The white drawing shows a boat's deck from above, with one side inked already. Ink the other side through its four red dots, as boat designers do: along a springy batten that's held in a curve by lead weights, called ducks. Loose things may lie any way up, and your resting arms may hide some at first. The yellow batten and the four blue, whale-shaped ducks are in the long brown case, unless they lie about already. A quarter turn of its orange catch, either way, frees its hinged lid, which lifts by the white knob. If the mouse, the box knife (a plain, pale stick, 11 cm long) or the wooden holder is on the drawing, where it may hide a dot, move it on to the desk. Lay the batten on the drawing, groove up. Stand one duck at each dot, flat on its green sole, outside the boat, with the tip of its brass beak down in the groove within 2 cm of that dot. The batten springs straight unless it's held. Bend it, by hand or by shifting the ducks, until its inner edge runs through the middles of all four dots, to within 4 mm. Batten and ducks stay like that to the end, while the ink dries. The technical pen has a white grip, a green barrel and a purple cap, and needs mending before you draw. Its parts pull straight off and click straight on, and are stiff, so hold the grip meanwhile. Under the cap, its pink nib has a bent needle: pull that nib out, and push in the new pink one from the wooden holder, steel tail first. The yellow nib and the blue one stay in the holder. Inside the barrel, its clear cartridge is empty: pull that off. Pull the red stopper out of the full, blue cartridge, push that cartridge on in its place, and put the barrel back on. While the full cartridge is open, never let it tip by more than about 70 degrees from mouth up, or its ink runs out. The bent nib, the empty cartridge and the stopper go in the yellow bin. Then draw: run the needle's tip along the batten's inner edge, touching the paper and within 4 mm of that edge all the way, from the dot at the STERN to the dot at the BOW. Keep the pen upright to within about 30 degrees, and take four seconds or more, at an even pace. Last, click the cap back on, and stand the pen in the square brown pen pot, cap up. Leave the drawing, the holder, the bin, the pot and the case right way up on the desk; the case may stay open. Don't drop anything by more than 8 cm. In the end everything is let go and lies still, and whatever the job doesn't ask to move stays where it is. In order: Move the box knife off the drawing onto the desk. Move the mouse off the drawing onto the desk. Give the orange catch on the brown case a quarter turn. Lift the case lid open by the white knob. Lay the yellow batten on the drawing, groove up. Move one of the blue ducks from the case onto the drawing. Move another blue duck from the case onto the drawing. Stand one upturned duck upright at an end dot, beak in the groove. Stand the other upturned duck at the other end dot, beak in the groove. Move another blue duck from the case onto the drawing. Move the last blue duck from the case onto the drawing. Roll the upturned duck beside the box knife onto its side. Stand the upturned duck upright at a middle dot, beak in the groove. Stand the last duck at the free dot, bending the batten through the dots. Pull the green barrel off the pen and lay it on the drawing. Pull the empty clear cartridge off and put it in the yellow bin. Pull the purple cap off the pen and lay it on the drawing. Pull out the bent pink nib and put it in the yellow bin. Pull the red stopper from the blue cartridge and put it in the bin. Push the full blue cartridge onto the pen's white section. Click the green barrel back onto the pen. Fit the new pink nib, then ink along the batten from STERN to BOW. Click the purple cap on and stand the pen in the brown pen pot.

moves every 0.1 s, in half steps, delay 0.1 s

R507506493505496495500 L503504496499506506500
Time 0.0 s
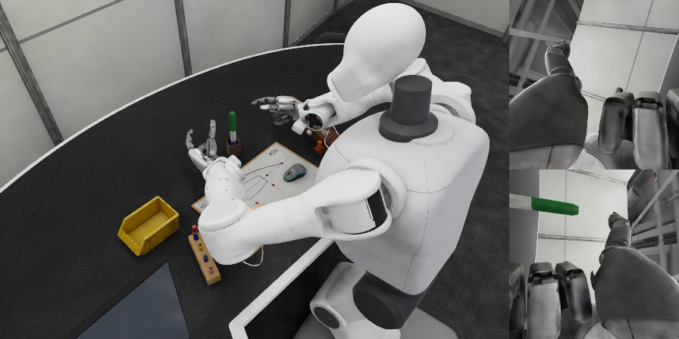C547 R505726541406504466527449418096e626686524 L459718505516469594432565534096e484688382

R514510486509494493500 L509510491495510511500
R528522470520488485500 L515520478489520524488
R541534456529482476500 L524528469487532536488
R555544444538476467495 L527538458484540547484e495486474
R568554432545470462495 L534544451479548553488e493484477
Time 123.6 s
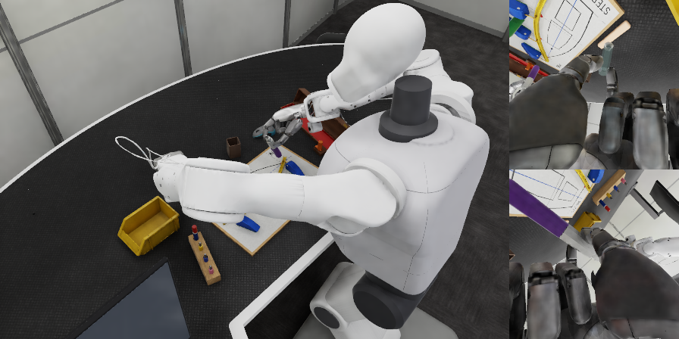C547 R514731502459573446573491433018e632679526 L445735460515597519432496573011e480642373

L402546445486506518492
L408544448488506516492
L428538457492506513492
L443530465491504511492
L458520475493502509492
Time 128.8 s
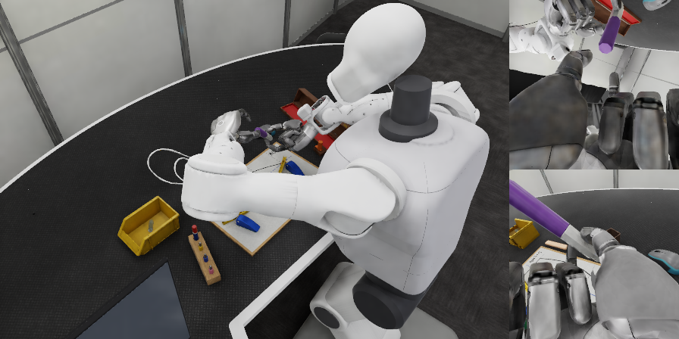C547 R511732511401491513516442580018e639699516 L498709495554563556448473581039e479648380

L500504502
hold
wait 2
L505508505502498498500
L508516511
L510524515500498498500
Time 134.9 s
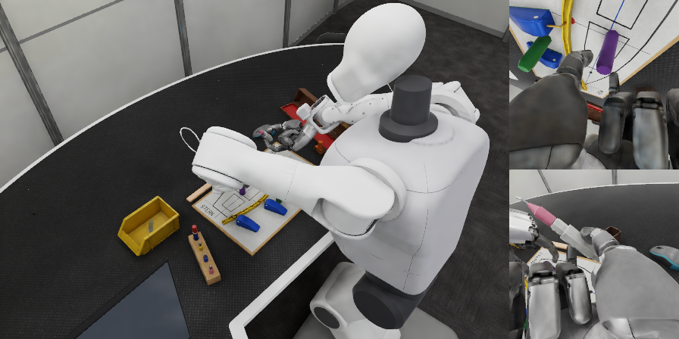C547 R511732511401492514516444581018e638700516 L489759483521598507464501593037e482651401

L505426507511496490500
L508402515525494478500
L513386522538492469500
L513382524542490466500
L518380526542490466500
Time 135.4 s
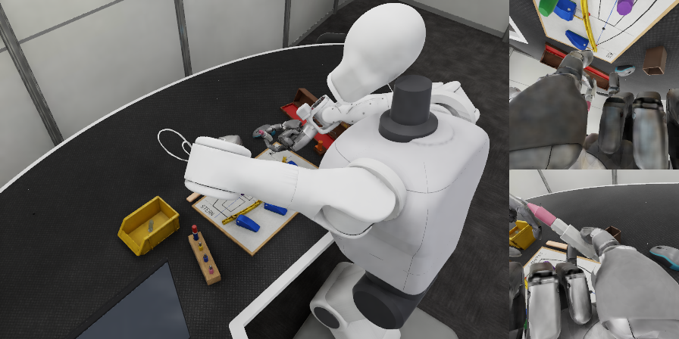C547 R511732511401492514516444581018e638700516 L492734487538588529458488590037e480646389

L522394529538490469500
L525408533534490471500
L524448531524494481500
L520484528513498490500
L517504520505500495500
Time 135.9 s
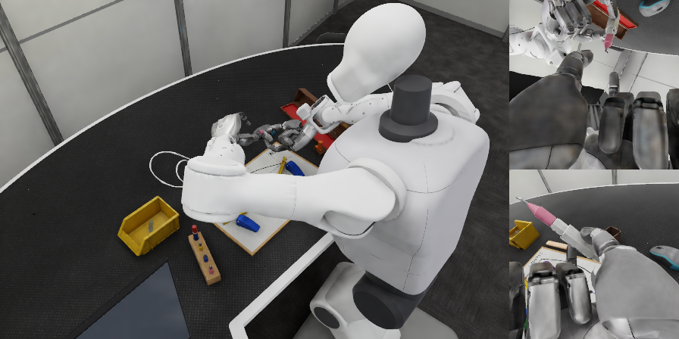C547 R511732511401492514516444581018e638700516 L498711496553563556447474580037e478649381

L512514513
L505510507
L502502502
hold
hold
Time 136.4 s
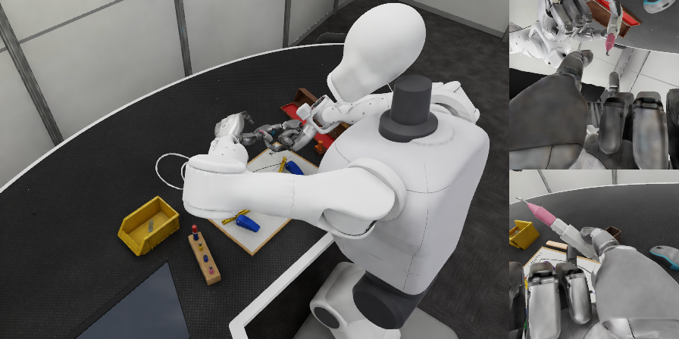C547 R511732511401492514516444581018e638700516 L501713498554562557446473580037e478651384

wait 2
L503508508498496498500
L506514513496494497500
L512522517496496497496
L515526518
L517528518
L515528518
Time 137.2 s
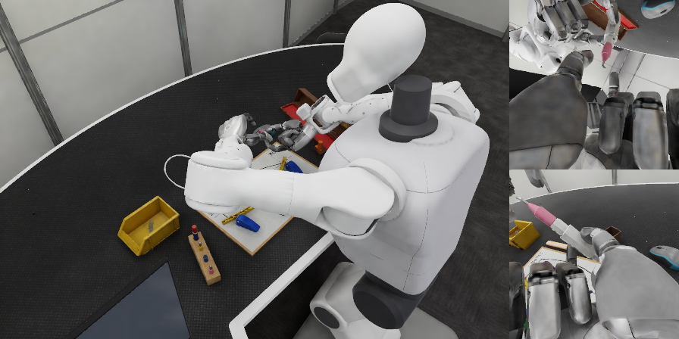C547 R511732511401492514516444581018e638700516 L503718502554562557443476579036e479653389

L512522515
L510518511
L505510505498500500465
L502502502498500500465
L500500500500500500494
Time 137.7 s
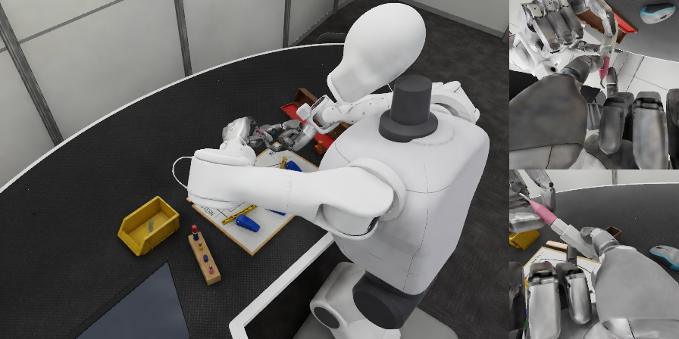C547 R511732511401492514516444581018e638700516 L505722505554562557443477579009e479656393

L502500500500500500494
L502500500500500500494
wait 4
L497494496
L493486491
L486476484
R503504506 L479466477
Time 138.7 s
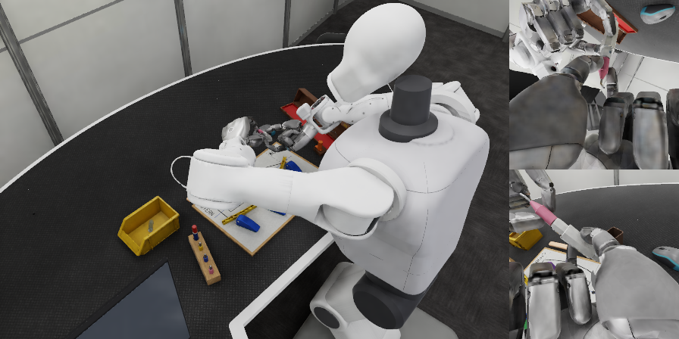C547 R511732510401492514516444581018e638700516 L504720504554563557443477579009e479655391

L451492462493498507494
L423520452484496514494
L408532444480494519494
L401536439479492521494
L397536437476492519494
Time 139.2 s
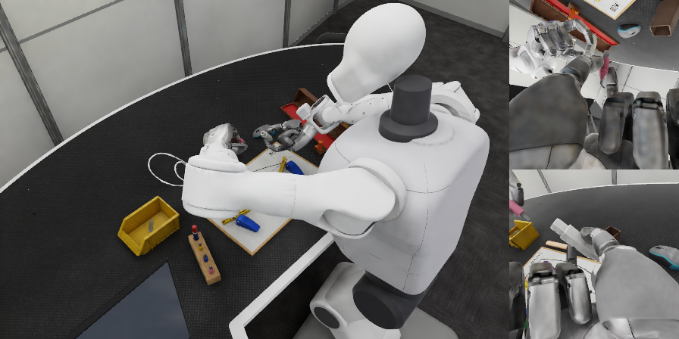C547 R511732511401492514516443581018e638699516 L487723491545575549444481580009e478649381

L397536439476494519494
L399536439479494521494
L399536437479494521494
L401538437478494519494
L401538439478494519494
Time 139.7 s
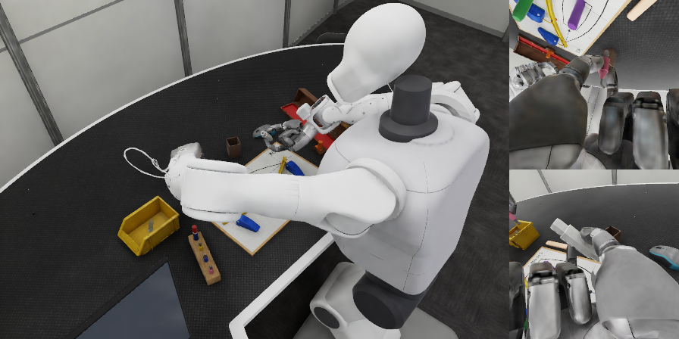C547 R511732511401492514516443581018e638699516 L459734473526591533442487580009e479646377

L401538439477494521494
L401538437477494521494
L407536442478494519494
L416536447480496517494
L434528456484496514494
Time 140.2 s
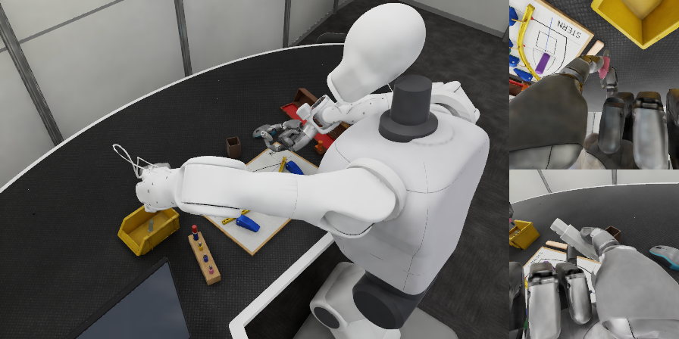C547 R511732511401492514516443581018e638699516 L432744457506599514440493579009e478648379

L447522465487496512494
L458516475491498507494
L473514481493498505494
L487506492
L496500499
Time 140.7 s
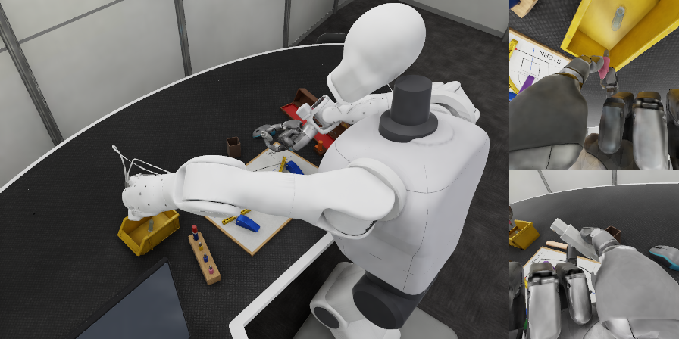C547 R511732511401492514516443581018e638699516 L420749449498600504438495579009e478652383

hold
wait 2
L498514498
L498526498
L500546500
L500562500
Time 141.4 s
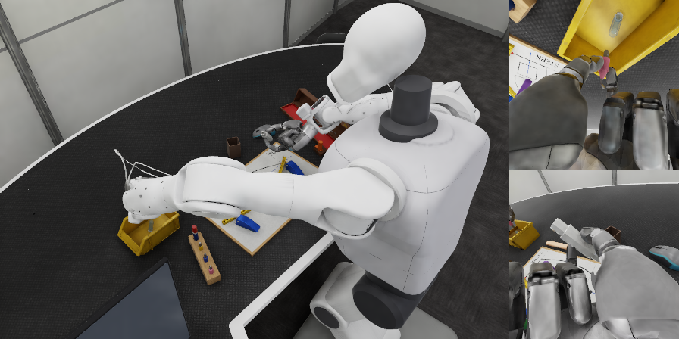C547 R511732511401492514516443581018e638699516 L420753449497600504438495578009e478655384

L502550500
L502532500
L500514500502502500524
L502504500502502500524
L500500502500500500515
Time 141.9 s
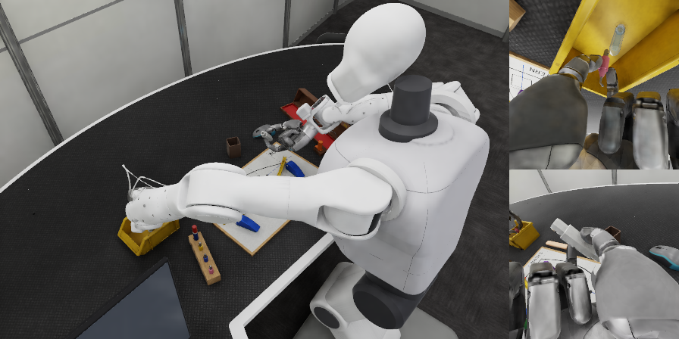C547 R511732511401492514516443581018e638699516 L420762449498600504438495579019e478663387

hold
hold
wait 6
R498502500504496503490 L500486500
R498504500511490505490 L500472500
R496512501525480509490 L505450493504498497500
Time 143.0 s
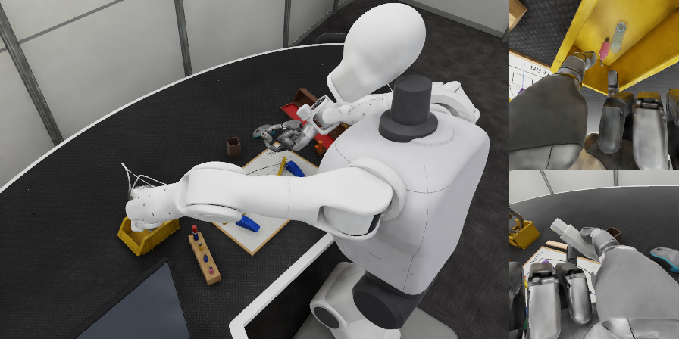C547 R511733511401490511515442580018e638699516 L420761449498600504438495579027e478661385

R492518503538472513490 L514436486505494495500
R490522501549464516490 L545452456526474480500
R490524501559456518490 L575472429544456466500
R490526501561454520490 L582482416547452461505
R488528502559452520490 L582482422547454461505
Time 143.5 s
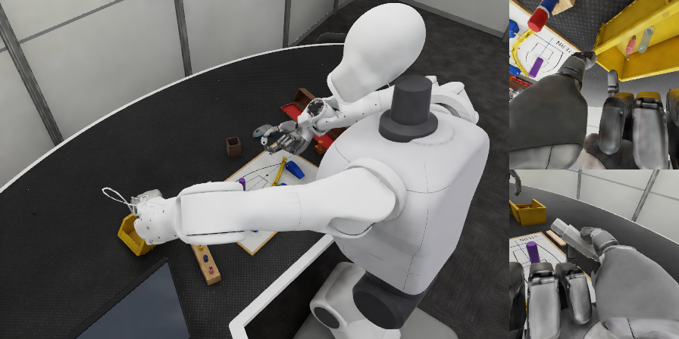C547 R509739512406480471503413549018e632696519 L433750438513595528421493561028e480652363

R488526500559452520490e448474517 L568486434538460469500
R488524500561454520490e444470516 L555490446531468476500
R486524502561454520490 L538492465522478483500
R488524502561454520490 L523494477515486488500
R488522500562452510490 L511496490507494495500
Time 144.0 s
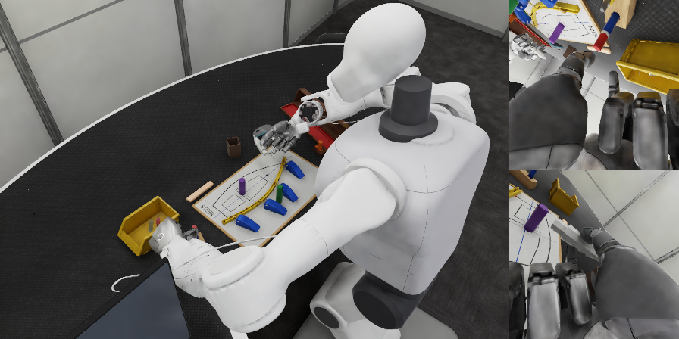C547 R505746513434497425512401494018e618690522 L448747424521578559406500533031e493661333

R488522500562452498490e439454508
R488520500562454496490e439444508
R488518502564454495490
R490518501564454494490
R490518499564454494490
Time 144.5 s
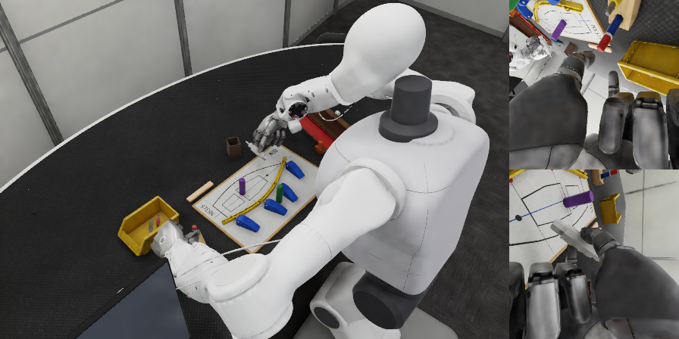C547 R502752513473549417525420445018e603680523 L449746423521576561405501532031e496663330

R490518499564452495490
R488518500564452495490e444450485
R490518499564454494490e441448480
R490518497564454495490
R490518499562456496490
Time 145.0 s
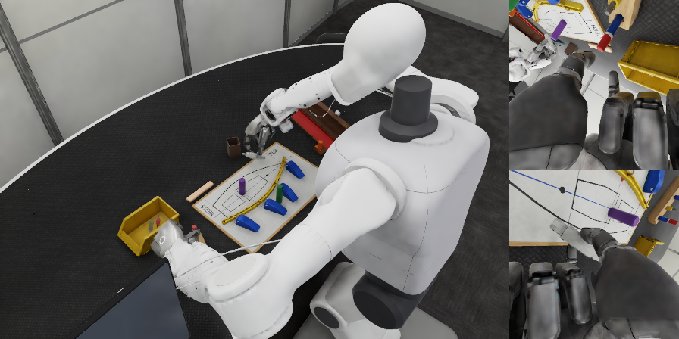C547 R500757512508591459552461424018e589668519 L449746423521576561405501532031e496663330

R490516499558458494490
R492514499546466496490
R494512497536474497490e460474469
R496508499526482497490e466476472
R496502499518486498490
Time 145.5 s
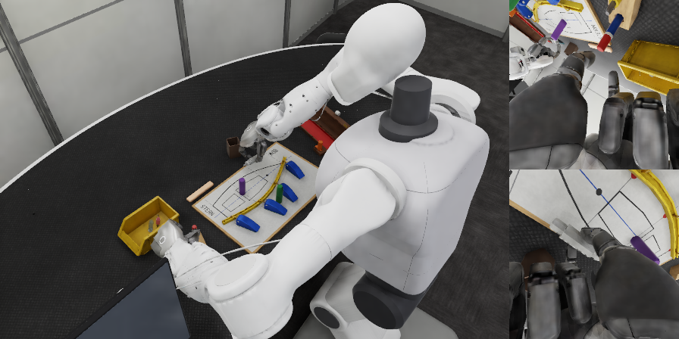C547 R498762512517598507575491434018e578662512 L449746423521576561405501532031e496663330

R498502500510494499490
hold
hold
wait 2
R500512500 L503506506
R500524500 L504514512
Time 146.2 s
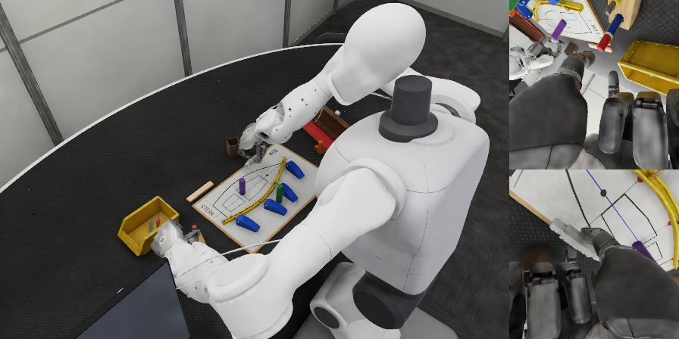C547 R498763512518597514578495437018e576661510 L449746423521576561405501532031e495662332

R500530498 L509526521498504500500
R500530498 L514534530498506498500
R500526498 L514532528
R500520500 L511530523
R500510500500498500519 L508522515
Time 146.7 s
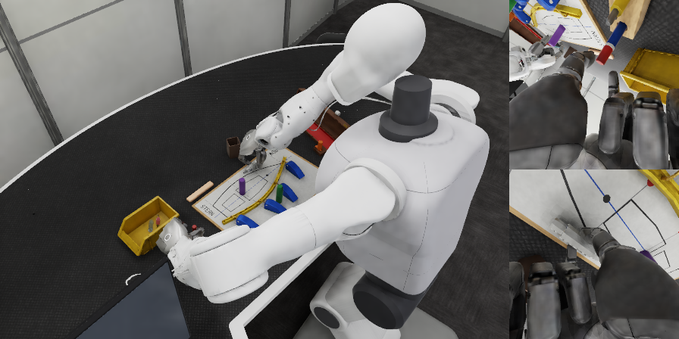C547 R498770512518597514577495437018e574666509 L451753430523576561406502534031e486658344

R500502498500498500519 L508516511
R500502498500500500514 L503508506500500500467
L502502502500500500467
L500500500500500500493
L500500500500500500493
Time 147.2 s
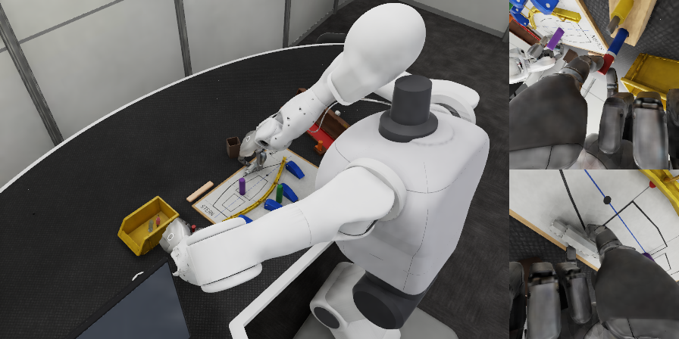C547 R498771511518597514578495437031e574667508 L452756432523576560406502534010e484659348

L500500500500500500493
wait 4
R500486500 L500488500
R500474500 L500474500
R505454505494502499500 L500454500
R511438505486504500500 L500440502502500498493
R522444513459516497500 L503418510509502491493
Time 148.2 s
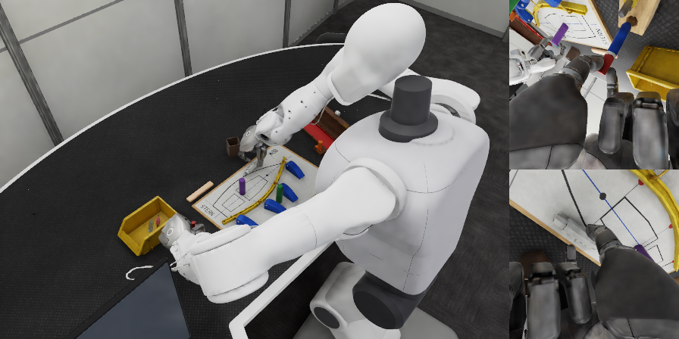C547 R499763511518598510577492437031e577663511 L453749432524576560406502534010e488659341

R537456517433524495500 L508400515512502486493
R541458523427528494500 L511382519514502482493
R543460520425528494500e550514530 L511370521517502480493
R543462518423528494500 L517382524517500480493
R541462519425528494500 L527396533515502480493
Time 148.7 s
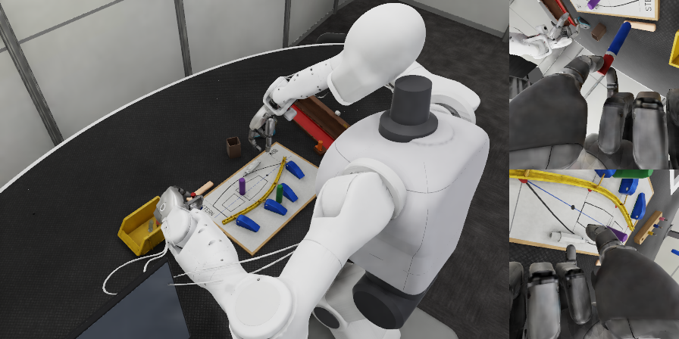C547 R508750516518582445561447441031e591662520 L456719437537564568408513538010e503671324

R538460511425528494500 L541420551515504480493e483474508
R535460507423528494500 L553444566515504480493e466454519
R533460502428532504500 L569476582513506480493
R528458496431538511500 L577492597513504480493
R525458493433544515500 L582498602514504482493
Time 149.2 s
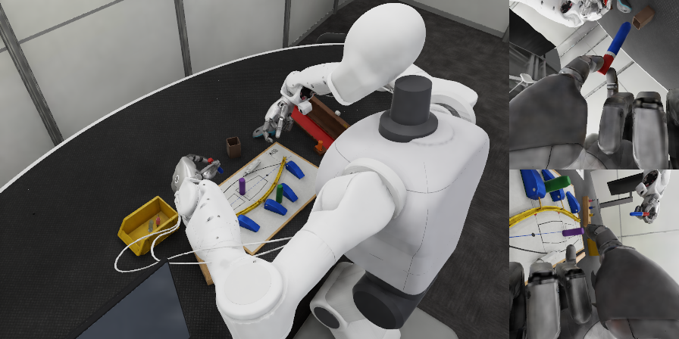C547 R518739519495523403548415477031e601673524 L471702455550544575413525543010e496663331

R522458487438546518500 L584502602514506482493
R520456483438548518500 L588506601513506480493
R517456480436548519500 L588506601513506480493
R515460480442544518500 L583506596512506482493
R513462480446542517500 L577506591512506482493
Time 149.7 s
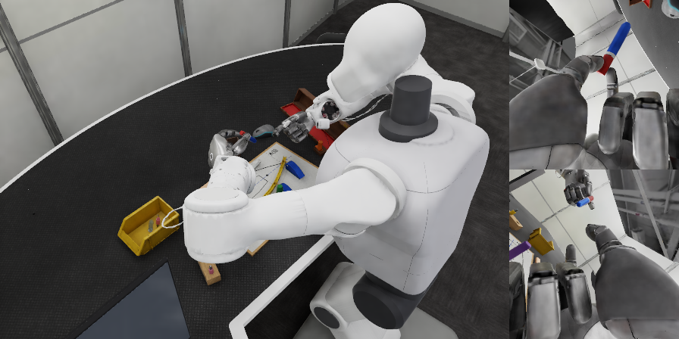C547 R523728514455460420560420506031e622679526 L493702483559523578421534550010e481649361

R504464481459530512500 L562506572510504485493
R494468485475520507500 L552510556509502489493
R488474489488510504500 L533508538505502493493
R487484490 L521506523503502496493
R491490495 L510500511
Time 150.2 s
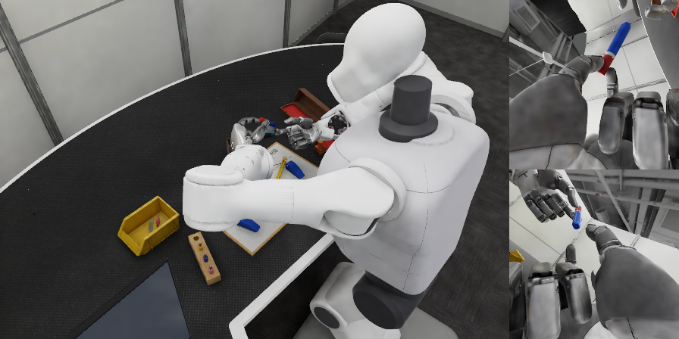C547 R523720510445438445568428514031e629681525 L506703499563510577426538555010e478655380

R498496500
hold
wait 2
R494492497504506503500
R489486491509512505500
R484482488508510503500
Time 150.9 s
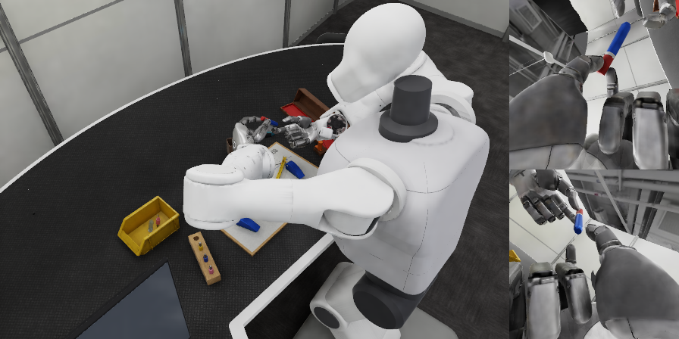C547 R521718509444438445569428510031e628681526 L507704499563509577426538556010e478656381

R478476487506508501500
R480478489
R487484490
R493492495500500500467e504508497
R498498498500500500467e506510497
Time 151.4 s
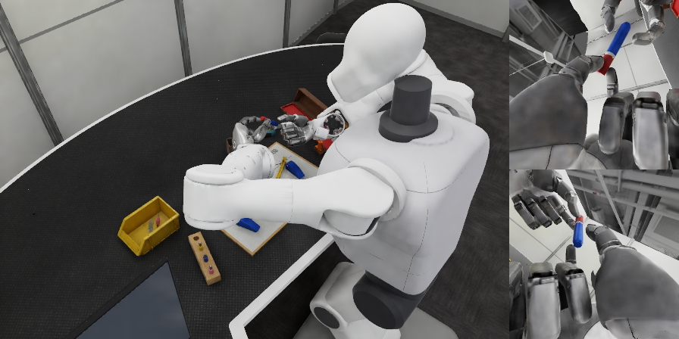C547 R517713506442440445570429504021e628680526 L507703499563509577426538556010e478656381

R500502500500500500491
R500502500500500500491
R500502500500500500491
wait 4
L494494497
L487488494
L478480487
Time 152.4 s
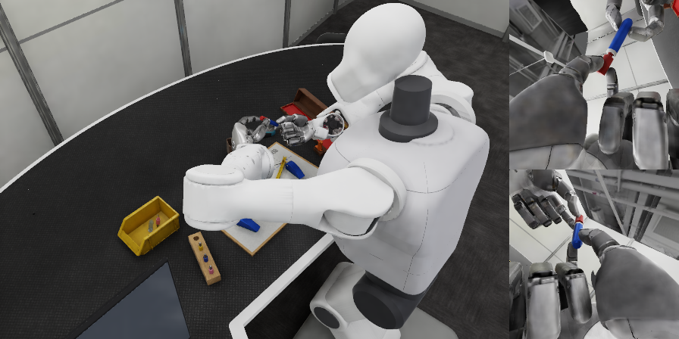C547 R516713506442440446570429504012e628681526 L506703499563509577426538556010e478655380

L469472480
L447498469492504513493
L432528459483508526493
L414542447478510533493
L403548440475512538493
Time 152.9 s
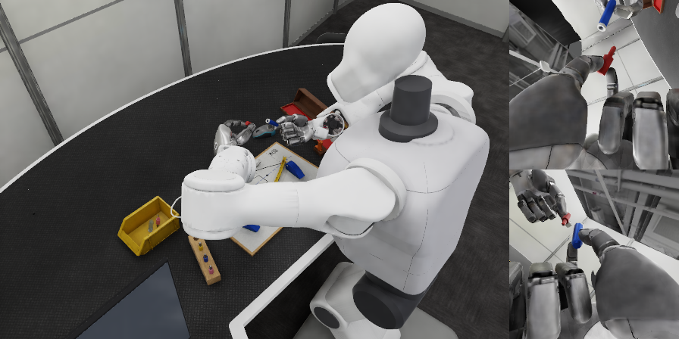C547 R516713506442440446570429504012e628681526 L493704490564524573424533556010e479650371

L401550439475510538493
L401552439477510537493
L401552441477512539493
L403550440475512540493
L403552440475512538493
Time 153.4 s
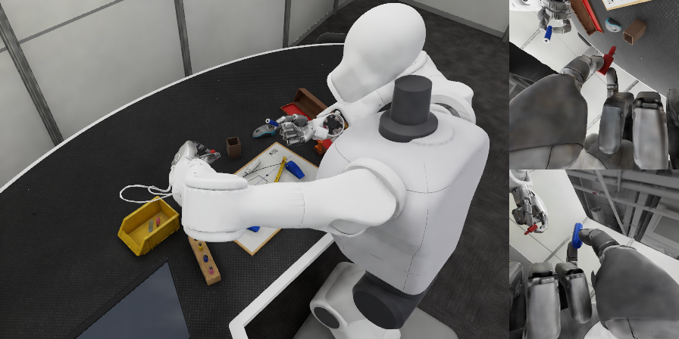C547 R516713506442440446570429504012e628681526 L465719473554563556421517559010e480645366

L403552440475512538493
L405554438475512538493
L405554440475514538493
L405554440475514540493
L405554440475512540493
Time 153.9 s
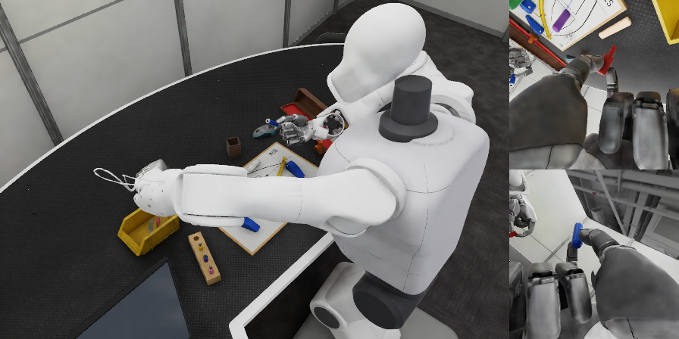C547 R516713506442440446570429504012e628681526 L437734456530590532425502566010e479645372

L410552443476512535493
L416548449478512533493
L434540458481508527493
L449532466485506522493
L462524475490506515493
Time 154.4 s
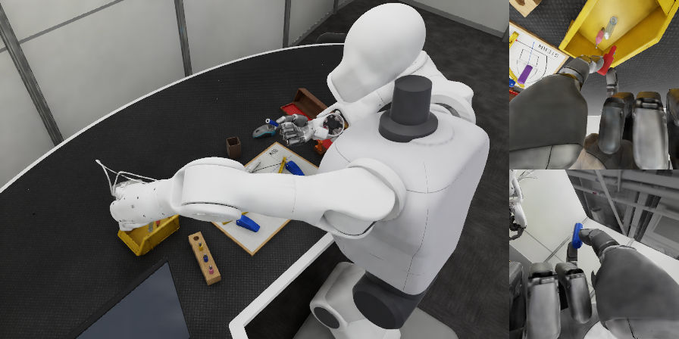C547 R516713506442440446570429504012e628681526 L414746442502599511432493573010e478652380

L471518482493504511493
L487510492495502507493
L498504498
hold
hold
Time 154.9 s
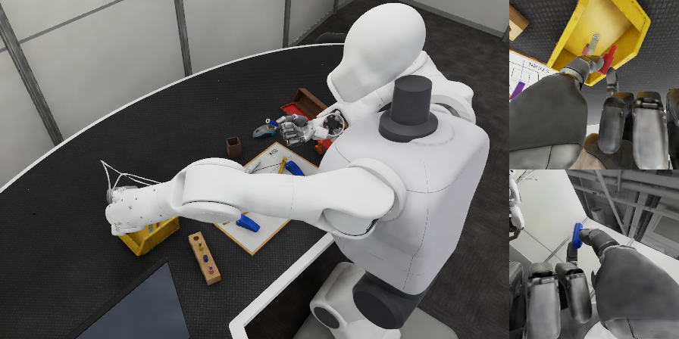C547 R516713506442440446570429504012e628681526 L409749438495600506434492575010e478656383

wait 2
L500514500
L500526500
L502546500
L502562500
L504552499
L502532502
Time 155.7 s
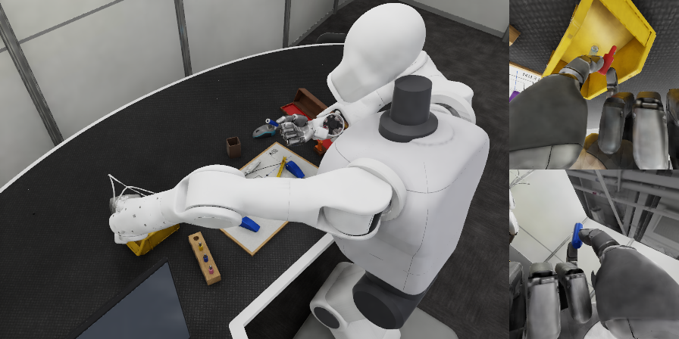C547 R516713506442440446570429504012e628681526 L409760438495600506434492575010e478664385

L500514502502502500523
L502504500502502500523
L500500500500500500515
hold
hold
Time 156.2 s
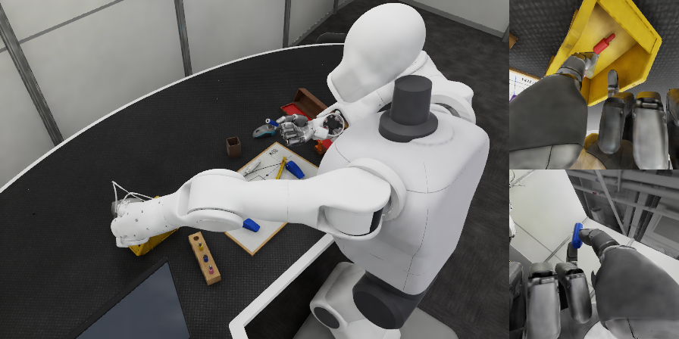C547 R516713506442440446570429504012e629681526 L409763438495600506435492575027e478667386

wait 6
R507496507 L500488500
R514492516 L500476500
R522488529 L504456503
R527486537 L509442507
R529484538 L537452533500498500500
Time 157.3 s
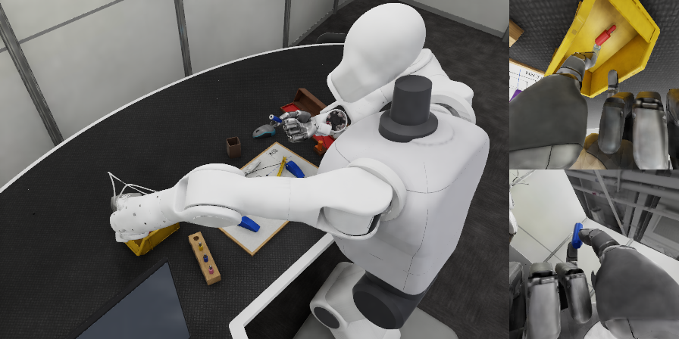C547 R520711510442440445570429504012e632679526 L410756439495600506435492575027e478660385

R529484536 L566472556500496498500
R522488527 L582480572497498496505
R515492520 L591486579497498496505
R508496511 L594490582498498498505
R501498504 L595492580496498499500
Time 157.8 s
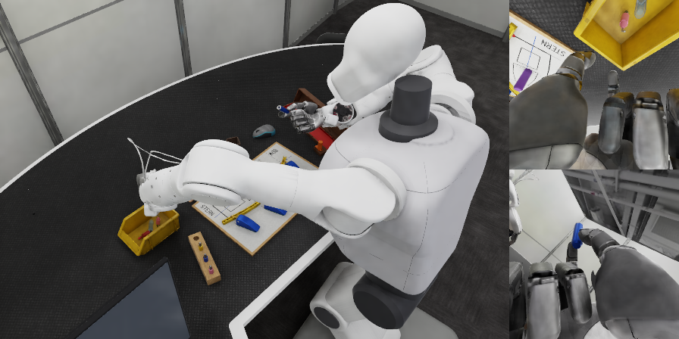C547 R526708517442440445570429504012e637676526 L430750456497600504432495573031e480646388

L595496580497498496500
L595500580497498496500
L597506580496498497500
L597510580497498496500
L597516578497498496500
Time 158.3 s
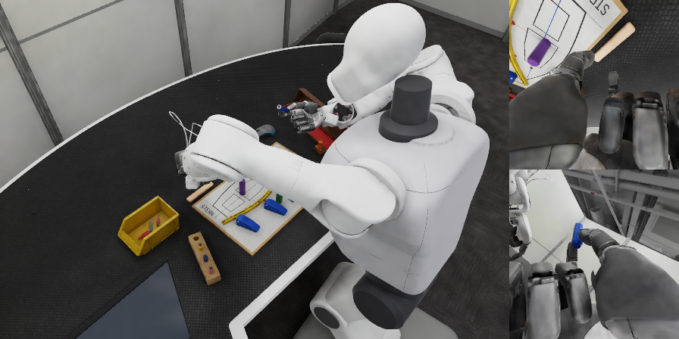C547 R526708517442440445570429504012e638676526 L457749478500600501430499571033e484642401

L595520578496498497500
L597524578496498499500
L597528578498498498500
L590528573497498496500e546526575
L585526565496498497500e550526570
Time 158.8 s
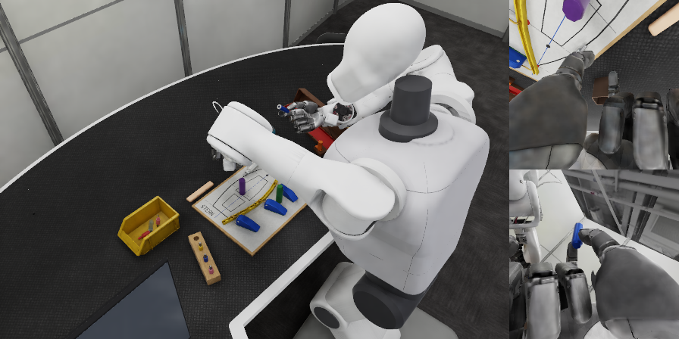C547 R526708517442440446570429504012e638676526 L482755499503600499428503569033e491648418

L570520555
L556518543498498498500
L538512529
L529508518
L513504508
